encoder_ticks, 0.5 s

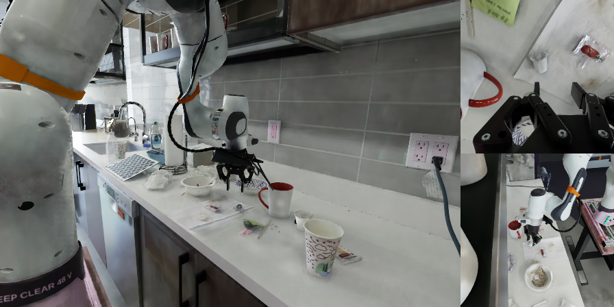R joints 1 26 18 -122 -10 157 -12, 583 215 83, 15 12 -98, -60 80 1, 51. Camera 15 -427 396, 63 75 -21, 77 -64 3
2060,2342,2249,661,1932,3835,1909,51

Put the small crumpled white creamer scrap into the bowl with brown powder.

1938,2349,2317,595,1963,3911,1689,51
